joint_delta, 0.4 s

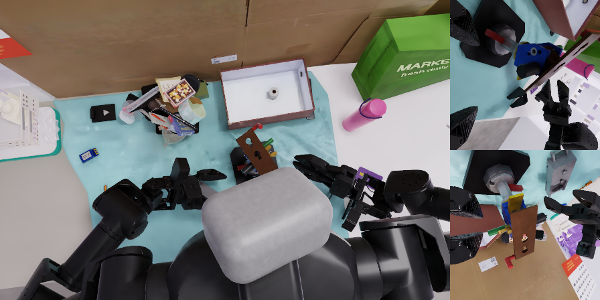R joints 3 -92 63 -121 32 -15 -40, 233 -182 158, 55 80 -24, 49 -8 87, 21. L joints 22 52 -20 -133 39 36 -36, 176 16 118, -1 -90 -43, -84 -22 50, 88. Camera 139 44 1116, 16 -2 -99, -12 -99 0

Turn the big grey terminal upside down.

R500500500500500500500501 L370548416457394579447501
